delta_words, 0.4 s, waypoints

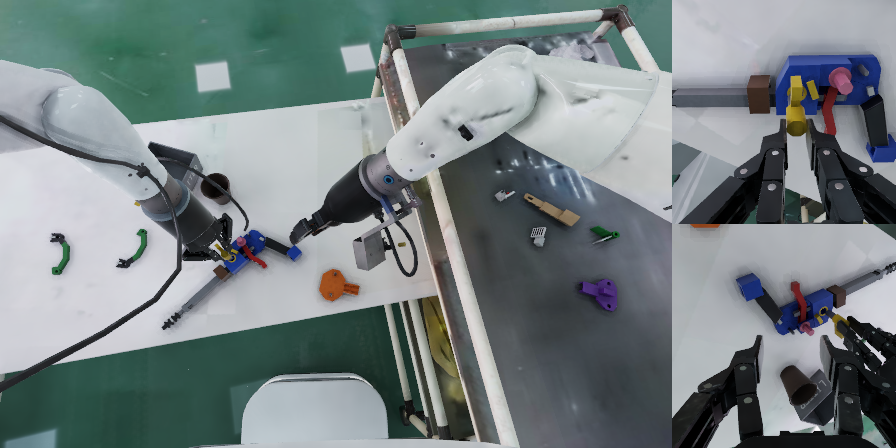R -30 622 185, -47 88 -9, -74 -45 -50, 46. L -206 716 165, 12 98 -13, 70 0 71, 15. Camera 809, 5 95 32, 100 -5 0

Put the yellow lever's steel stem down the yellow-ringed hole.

R left 11 down 131 near 11 tipaway 19 ccw 13 tipright 1 open 1 L left 2 away 2 tipaway 0 close 15
